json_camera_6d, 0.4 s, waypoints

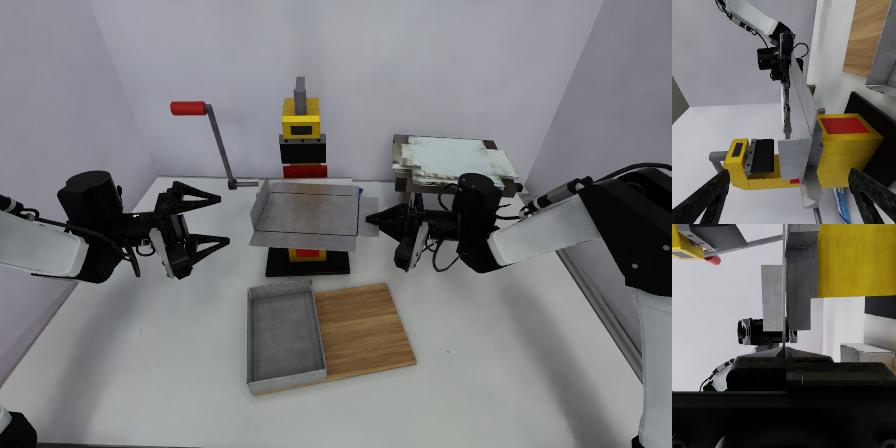R 69 -7 638, -99 -7 10, 1 77 63, 2. L -206 -4 587, 97 -10 20, -6 75 65, 94. Camera 589, 1 -75 -66
{"right": {"position": [0.069, -0.007, 0.638], "rotation": [0.123, -0.631, 0.766, 0.008, 0.773, 0.635], "gripper": 0.002}, "left": {"position": [-0.206, -0.004, 0.587], "rotation": [0.219, 0.650, -0.728, -0.060, 0.754, 0.655], "gripper": 0.094}}

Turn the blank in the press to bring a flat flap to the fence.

{"right": {"position": [0.064, -0.005, 0.625], "rotation": [-0.019, -0.649, 0.761, -0.008, 0.761, 0.649], "gripper": 0.001}, "left": {"position": [-0.148, -0.004, 0.604], "rotation": [0.217, 0.613, -0.760, -0.062, 0.785, 0.616], "gripper": 0.095}}
